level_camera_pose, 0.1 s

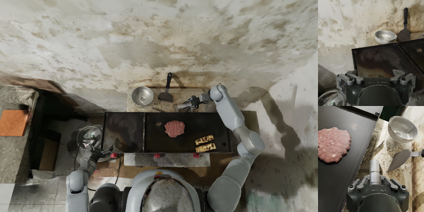R 202 1229 501, -60 80 4, -26 -25 93, 27. L -309 1146 228, 24 57 79, 96 -2 -27, 102. Camera 1326, 2 93 38, 100 -2 0
R551807375440580504474475593027 L423787307524557579596498473102

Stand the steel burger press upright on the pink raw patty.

R550806377440580506476475594000
